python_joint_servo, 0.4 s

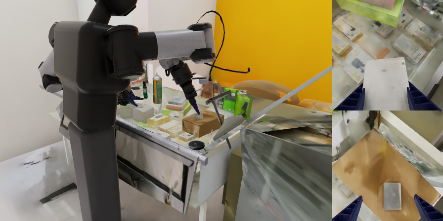R joints -95 -46 88 -104 -66 86 36, 430 -154 106, 38 -33 -87, -66 -76 0, 81. L joints 14 41 7 -132 60 63 115, 322 217 63, 53 -47 -70, -67 -74 0, 57. Camera -399 -875 523, 61 71 -36, 76 -65 0
right.servo_j([-1.665, -0.804, 1.529, -1.812, -1.157, 1.507, 0.622])
right.gripper.move(0.081)
left.servo_j([0.251, 0.716, 0.121, -2.312, 1.045, 1.096, 2.011])
left.gripper.move(0.057)

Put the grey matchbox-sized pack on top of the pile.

right.servo_j([-1.656, -0.816, 1.530, -1.816, -1.158, 1.509, 0.639])
right.gripper.move(0.080)
left.gripper.move(0.015)
